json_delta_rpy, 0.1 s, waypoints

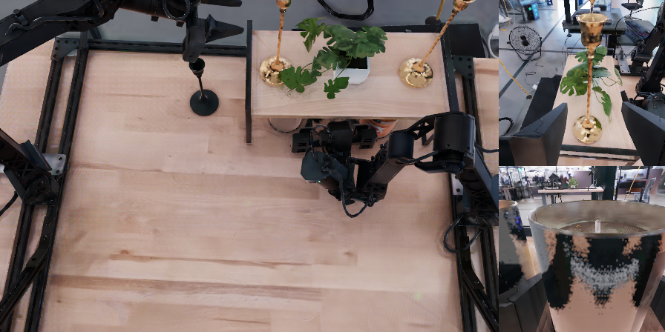R 207 -152 31, 98 11 -17, 11 -99 0, 76. L 230 51 334, 10 -91 -41, -99 -11 0, 49. Camera -263 0 999, 33 2 -94, 5 -100 0

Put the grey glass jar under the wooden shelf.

{"right": {"rotation": {"roll": -0.2, "pitch": 0.1, "yaw": 0.1}, "grip": 0.81}, "left": {"position": {"x": 0.1, "y": 0.0, "z": 0.2}, "rotation": {"roll": 0.4, "pitch": -0.2, "yaw": -0.3}, "grip": 0.63}}
